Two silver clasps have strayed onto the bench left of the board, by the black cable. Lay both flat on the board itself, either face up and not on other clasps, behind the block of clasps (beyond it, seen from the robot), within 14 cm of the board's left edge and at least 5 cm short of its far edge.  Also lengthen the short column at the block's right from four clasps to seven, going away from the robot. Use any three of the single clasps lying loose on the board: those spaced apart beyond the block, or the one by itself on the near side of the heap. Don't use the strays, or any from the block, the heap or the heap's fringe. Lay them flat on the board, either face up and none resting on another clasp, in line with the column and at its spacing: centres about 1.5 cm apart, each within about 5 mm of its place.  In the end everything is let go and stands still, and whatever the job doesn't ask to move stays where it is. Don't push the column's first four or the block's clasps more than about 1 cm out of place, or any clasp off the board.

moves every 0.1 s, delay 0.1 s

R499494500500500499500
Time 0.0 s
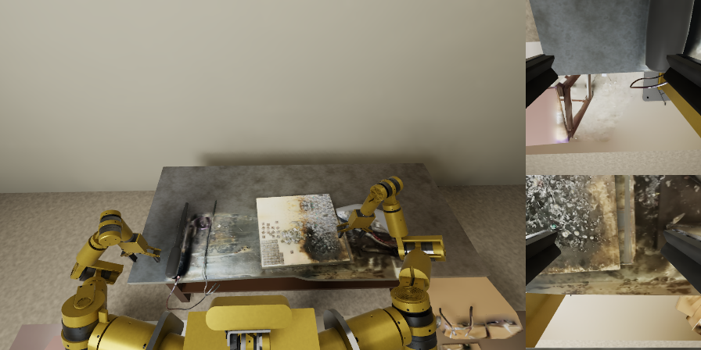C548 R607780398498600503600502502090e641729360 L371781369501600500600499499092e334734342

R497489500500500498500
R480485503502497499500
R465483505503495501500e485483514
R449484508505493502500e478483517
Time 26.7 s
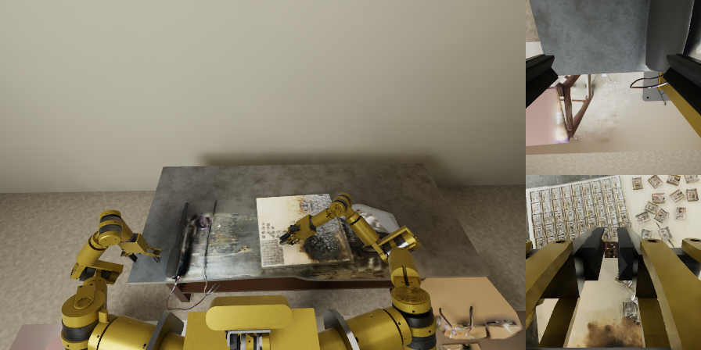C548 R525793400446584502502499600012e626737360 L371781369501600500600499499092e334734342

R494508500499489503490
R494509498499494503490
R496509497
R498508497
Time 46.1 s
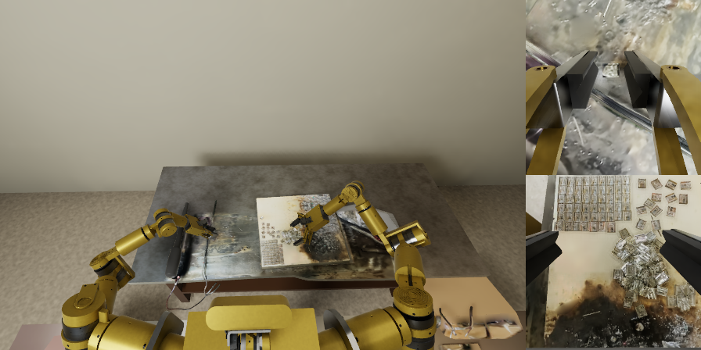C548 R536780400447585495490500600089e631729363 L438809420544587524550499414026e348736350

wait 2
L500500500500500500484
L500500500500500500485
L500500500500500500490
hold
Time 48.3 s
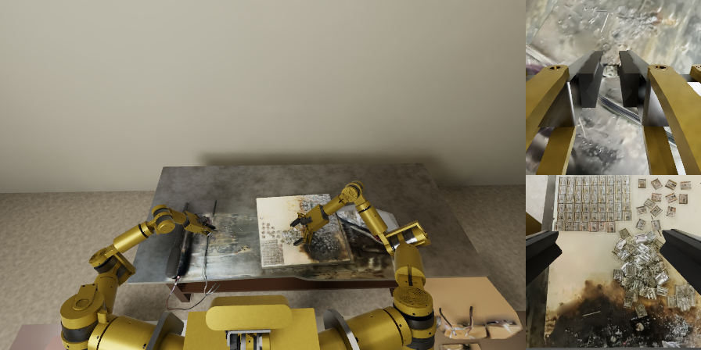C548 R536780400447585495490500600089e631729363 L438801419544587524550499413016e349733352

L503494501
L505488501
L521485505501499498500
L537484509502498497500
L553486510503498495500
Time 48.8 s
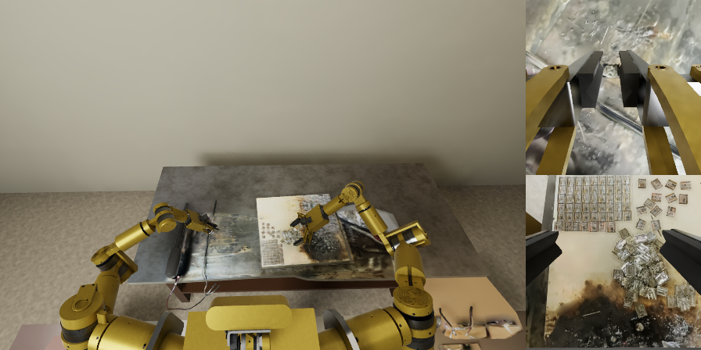C548 R536780400447585495490500600089e631729363 L445796421545586526552498415016e353733354

L563488511504498493500
L567492511505498493500
L568494511505498492500
L568496510505498492500
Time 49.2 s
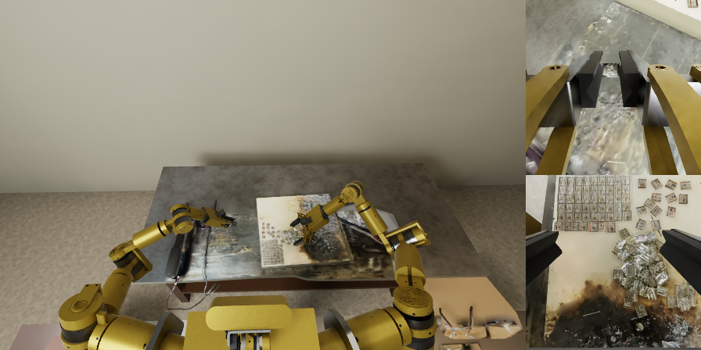C548 R536780400447585495490500600089e631729363 L468791427551579533555499417016e366734357

L567498510504498493500
L566501508504498494500
L564502509504498494500
L556506507503499495500
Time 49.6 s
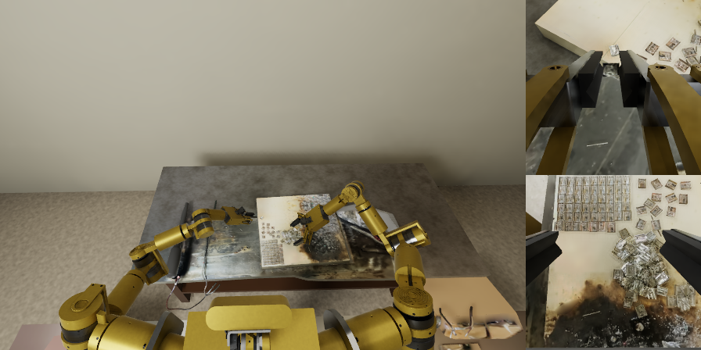C548 R536780400447585495490500600089e631729363 L497790435558570542559499419016e386737357

L548508506502499496500
L532514505
L519520504
L509517503
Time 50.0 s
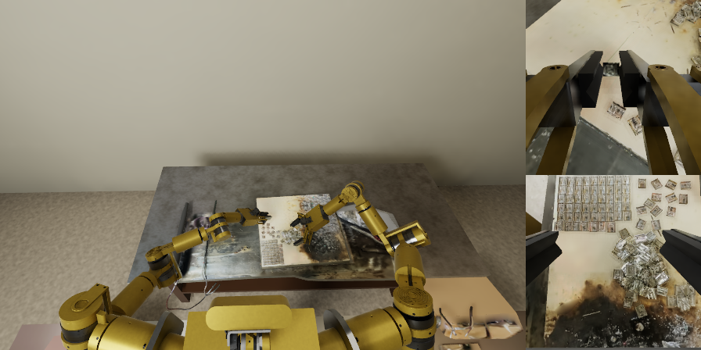C548 R536780400447585495490500600089e631729363 L511796438560567544560499420016e398737356

L505511501
L502505500
hold
hold
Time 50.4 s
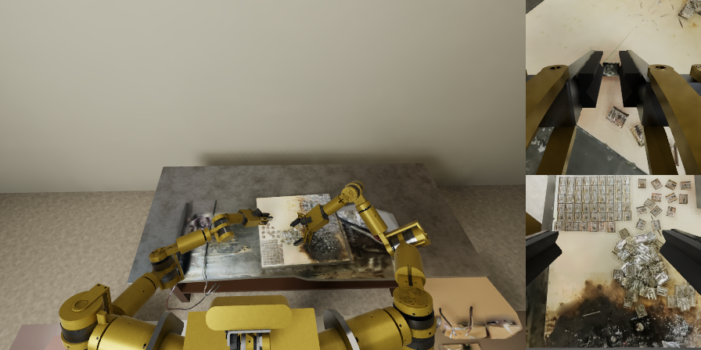C548 R536780400447585495490500600089e631729363 L512799439560567544560499420016e401737355

hold
L500500500500500500514
L500500500500500500509
L500500500500500500505
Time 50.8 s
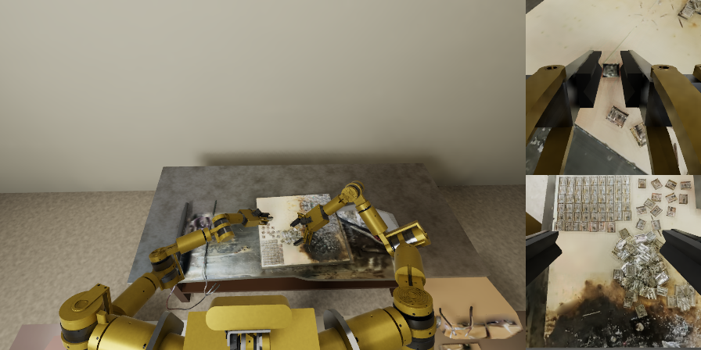C548 R536780400447585495490500600089e631729363 L512799439560567544560499420022e401737355

hold
hold
hold
L500494500
L500487500
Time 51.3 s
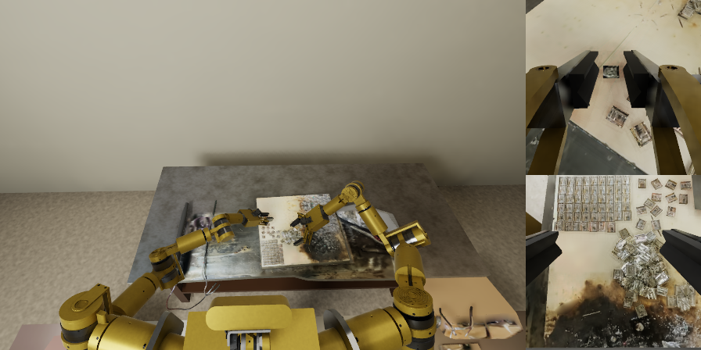C548 R536780400447585495490500600089e631729363 L512799438560567544560499420024e401736355

L494475498498500504500
L487466495495500508500
L482463495493500510540
L477467494492500511540
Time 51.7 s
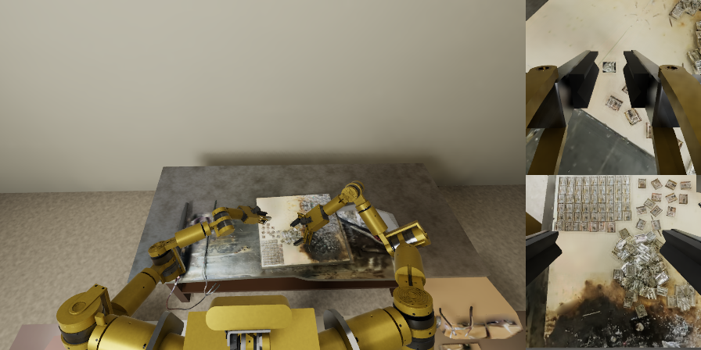C548 R536780400447585495490500600089e631729363 L506790435552577537560498420035e402728359

L480472495494500509540
L484477496496500507536
L489485496498500504524
L494489499499500501512
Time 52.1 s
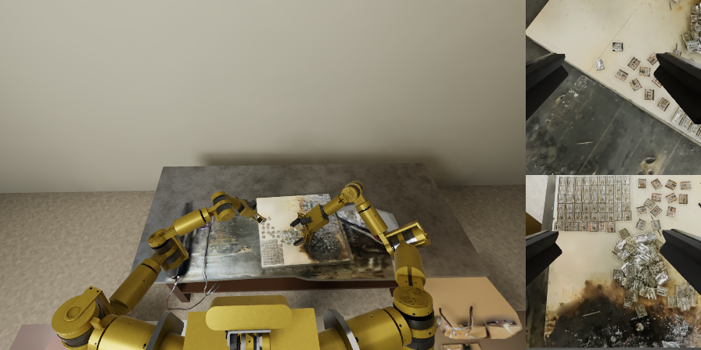C548 R536780400447585495490500600089e631729363 L499782432543585532560499420084e404717363

L497496500
L499498501
hold
hold
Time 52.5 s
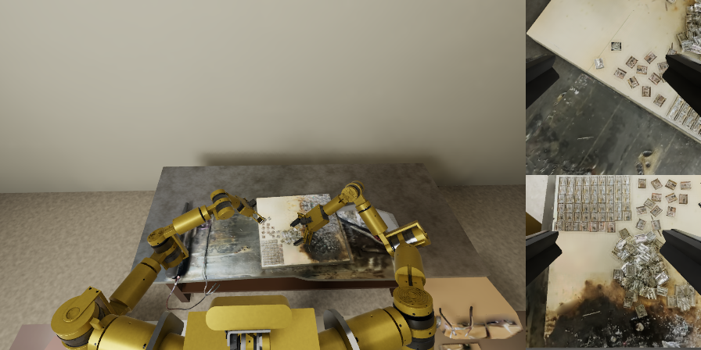C548 R536780400447585495490500600089e631729363 L499781431543585530560499420091e404716364

hold
hold
hold
hold
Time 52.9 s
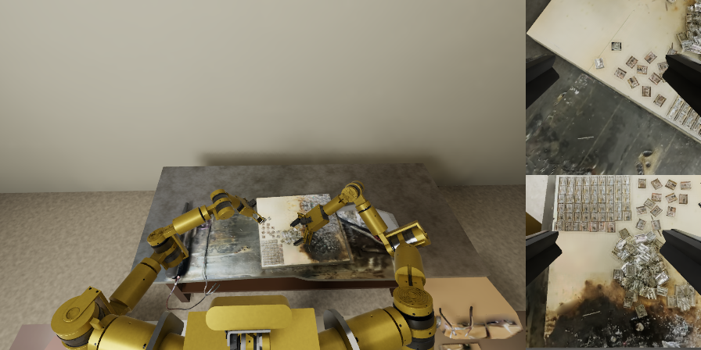C548 R536780400447585495490500600089e631729363 L499781431543585531560499420091e404716364

hold
hold
hold
hold
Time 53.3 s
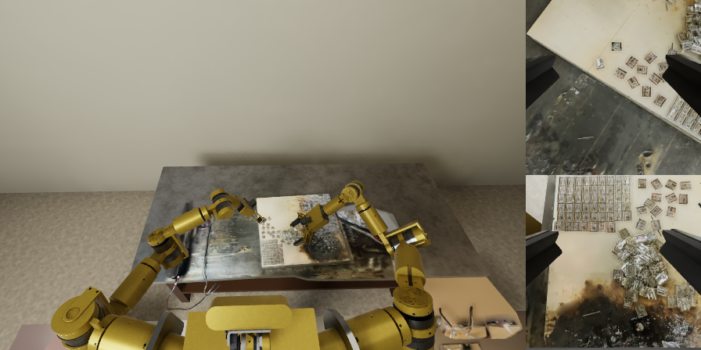C548 R536780400447585495490500600089e631729363 L499781431543585531560499420091e404716364

hold
hold
hold
hold
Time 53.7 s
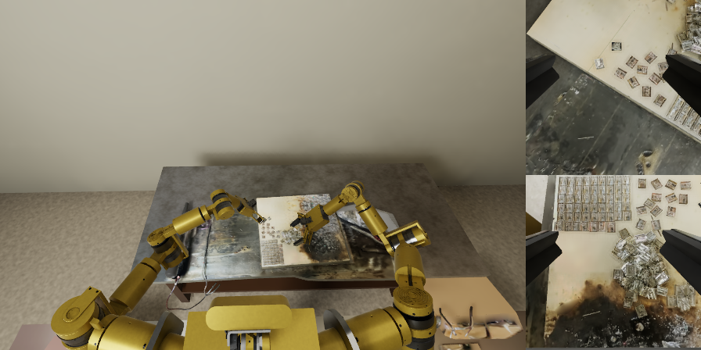C548 R536780400447585495490500600089e631729363 L499781431543585531560499420091e404716364

done
